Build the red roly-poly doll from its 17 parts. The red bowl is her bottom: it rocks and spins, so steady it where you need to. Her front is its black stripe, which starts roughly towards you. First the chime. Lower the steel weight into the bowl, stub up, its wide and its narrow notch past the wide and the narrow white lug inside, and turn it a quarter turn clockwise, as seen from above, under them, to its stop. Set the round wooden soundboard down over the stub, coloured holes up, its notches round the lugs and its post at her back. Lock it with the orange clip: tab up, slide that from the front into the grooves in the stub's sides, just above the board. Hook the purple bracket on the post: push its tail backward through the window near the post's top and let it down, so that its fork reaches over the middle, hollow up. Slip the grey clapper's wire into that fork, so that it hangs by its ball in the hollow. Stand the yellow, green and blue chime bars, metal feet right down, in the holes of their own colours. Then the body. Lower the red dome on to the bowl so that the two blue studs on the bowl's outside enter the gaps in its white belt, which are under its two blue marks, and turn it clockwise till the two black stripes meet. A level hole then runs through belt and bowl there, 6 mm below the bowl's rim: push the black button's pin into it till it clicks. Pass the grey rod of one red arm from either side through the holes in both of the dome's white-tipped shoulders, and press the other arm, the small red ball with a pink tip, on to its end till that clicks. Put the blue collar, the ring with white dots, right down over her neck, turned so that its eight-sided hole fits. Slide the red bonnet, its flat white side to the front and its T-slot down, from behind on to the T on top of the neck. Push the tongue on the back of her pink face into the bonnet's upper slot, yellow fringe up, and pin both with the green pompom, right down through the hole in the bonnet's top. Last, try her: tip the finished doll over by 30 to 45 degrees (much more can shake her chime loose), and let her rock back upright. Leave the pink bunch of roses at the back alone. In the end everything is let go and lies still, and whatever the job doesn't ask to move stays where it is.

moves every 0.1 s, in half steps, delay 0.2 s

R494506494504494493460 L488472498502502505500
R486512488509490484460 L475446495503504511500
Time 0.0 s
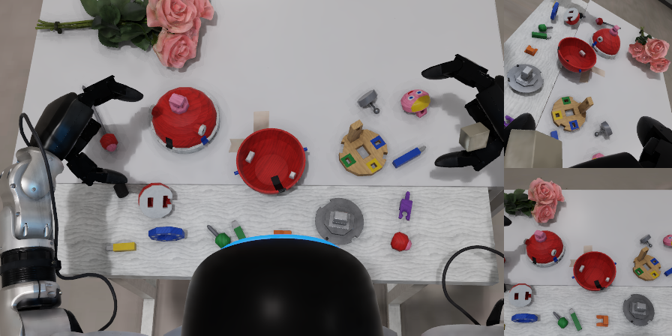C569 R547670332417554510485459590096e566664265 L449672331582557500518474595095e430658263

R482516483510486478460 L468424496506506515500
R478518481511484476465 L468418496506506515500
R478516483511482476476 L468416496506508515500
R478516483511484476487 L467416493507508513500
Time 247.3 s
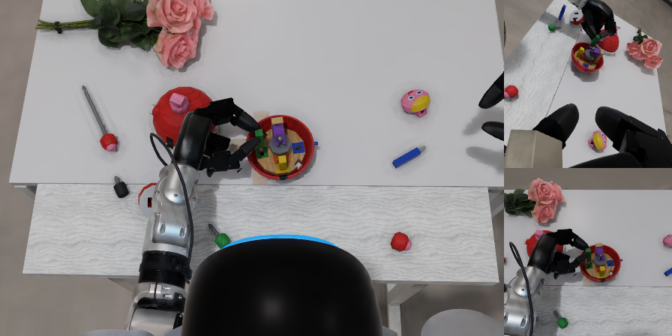C569 R561660328418556511483458589016e581630267 L489686336599513511489492599009e459672264

L500516500
L497516501
L497512501
L497510501
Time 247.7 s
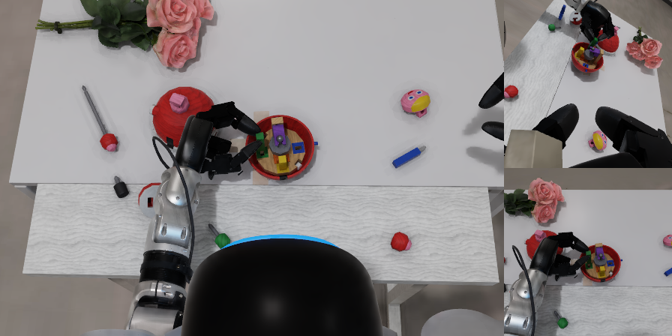C569 R561660328418556511483458589016e581630267 L490688335599513511490492599009e459671265

L497508501
L497508501
L497508501
L497508501
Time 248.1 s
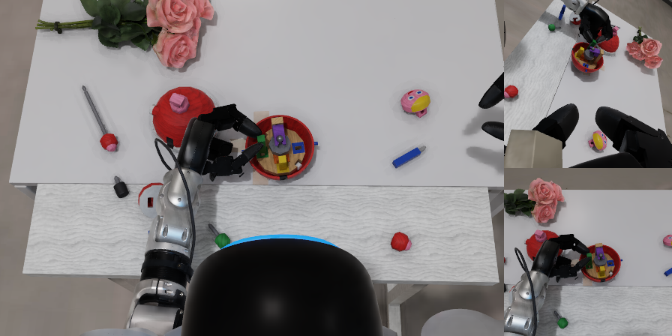C569 R561660328418556511483458589016e581630267 L490690335599513511490492599009e459671266

L496510500
L496512500
L500500500500500500495
L500500500
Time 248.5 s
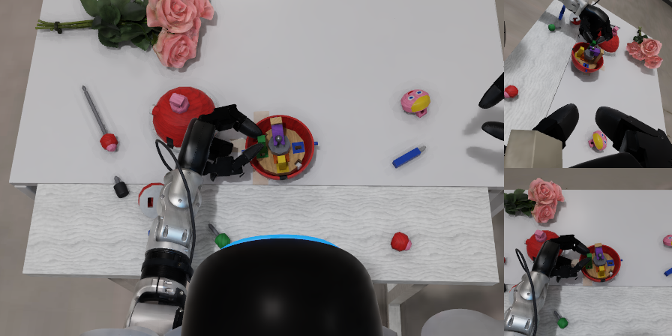C569 R561660328418556511483458589016e581630267 L490691336599513511490490599009e459671266

hold
hold
hold
hold
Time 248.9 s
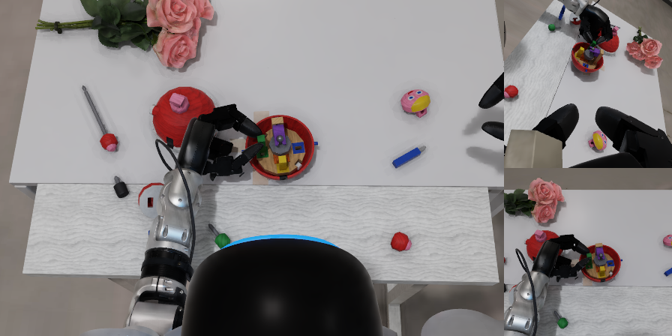C569 R561660328418556511483458589016e581630267 L490691336599513511490490599009e459671266

L497500498
L497500496497498501495
L497502496
L497506498
L498510499
L498512499
L498514499
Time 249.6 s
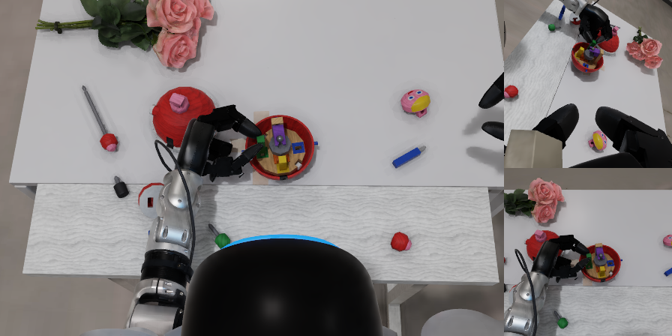C569 R561660328418556511483458589016e581630267 L490691335599513511490491599009e459671266

L498514499
L499514497
L498510499
L498510499
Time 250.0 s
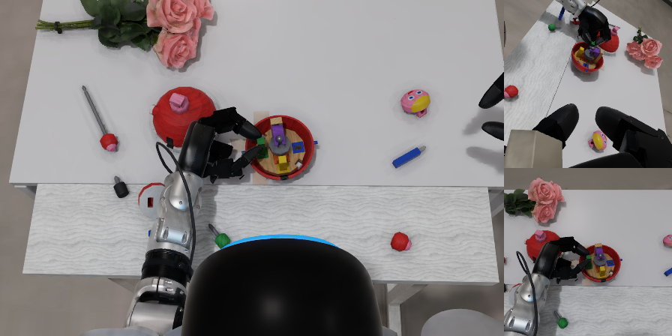C569 R561660328418556511483458589016e581630267 L490692335598513511490491599009e459671266

L498510499
L498508499
L498506499
L498506499
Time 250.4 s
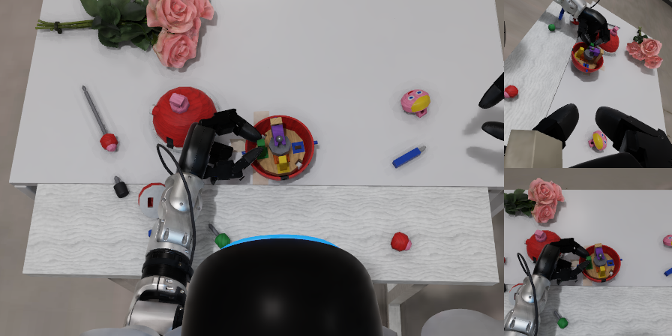C569 R561660328418556511483458589016e581630267 L490693335599513511490491599009e459671267

L498506499
L498506499
L498506499
L498504499
L500500500500500500495
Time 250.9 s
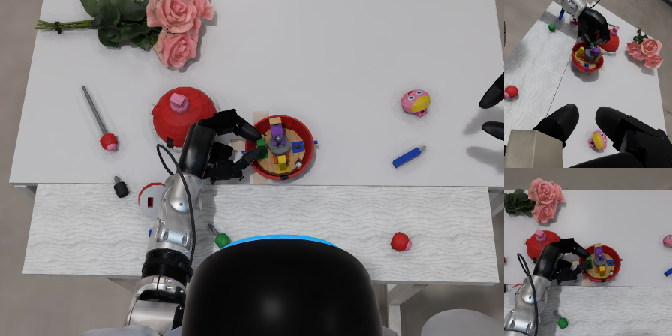C569 R561660328418556511483458589016e581630267 L490693335599513511490490599009e459671267

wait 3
L500500500500500500517
L500500500500500500517
L494500499500500500513
L487496499502500501509
L479494497502500501507
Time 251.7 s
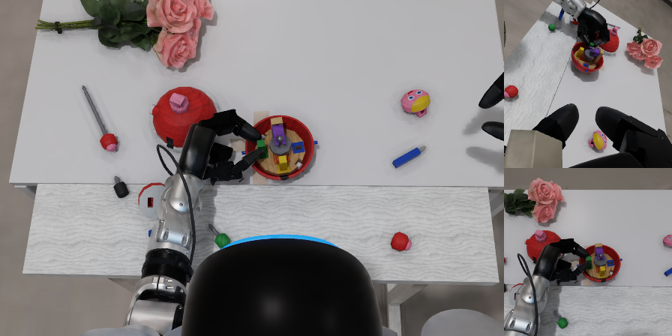C569 R561660328418556511483458589016e581630267 L490694335599513511490491599013e459671267

L476492498503500499506
L479492500502498497505
L481490501502498497505
L481490501
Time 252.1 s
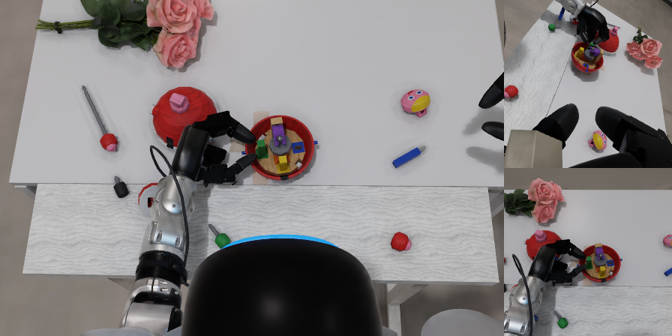C569 R561660328418556511483458589016e581630267 L487694334598514510491492599016e457671266

L478490502
L481492501
L486494501
L492492502
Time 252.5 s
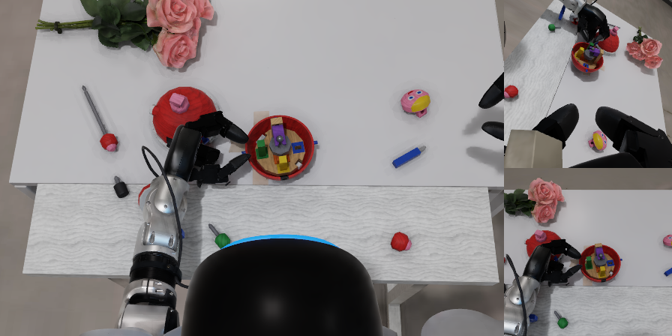C569 R561660328418556511483458589016e581630267 L484694334599514511491492599017e456671266

L495492502
L495492502
L495494502
L495494502
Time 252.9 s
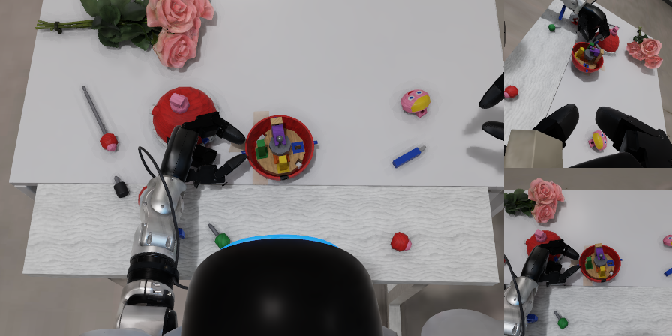C569 R561660328418556511483458589016e581630267 L484693334599513511490492599017e456671265

L496496503
L499496502
hold
hold
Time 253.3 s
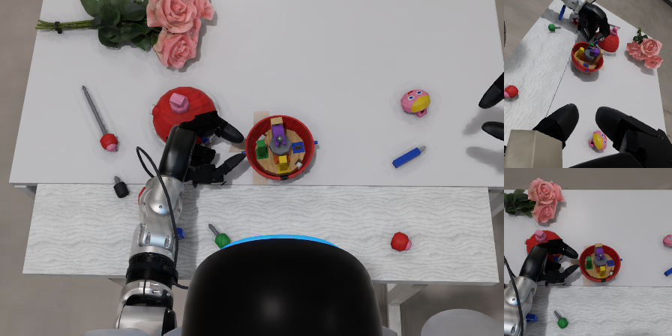C569 R561660328418556511483458589016e581630267 L483693334599513511490491599017e455671265

hold
R489524503500500484510 L489488499506506515500
R479546504497498469510 L479478497509512528500
R472562505496496459509 L464460494512516536500
R472564505495494460507 L458450493511514534500
R476554502497496469506 L458450493508512527500
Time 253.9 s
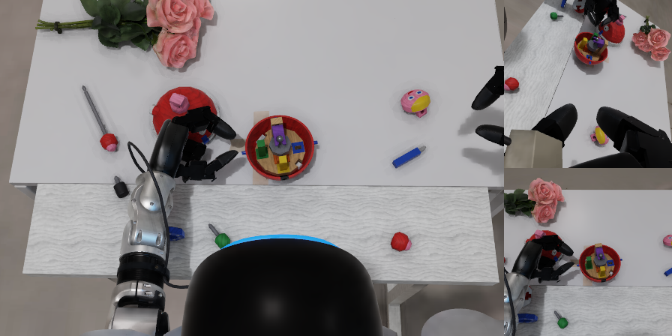C569 R559664329424564511479460589019e580630268 L480690334597521509494486599017e453671265

R475554504496496470506 L456446493507508524500
R473556503498496471505 L448442494506506522500
R471560507497494469505 L442438493507506520500
R472562505498496467505 L441436495505506519500
